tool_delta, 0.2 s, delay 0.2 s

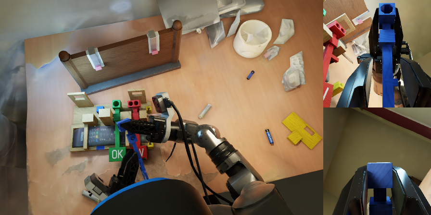R -86 536 153, -92 -39 2, -36 86 37, 22. L -68 573 90, 28 -28 92, 36 -85 -37, 32. Camera 687, 0 94 34, 100 0 0

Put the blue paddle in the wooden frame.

R500500500500500500478 L499500510500499499501
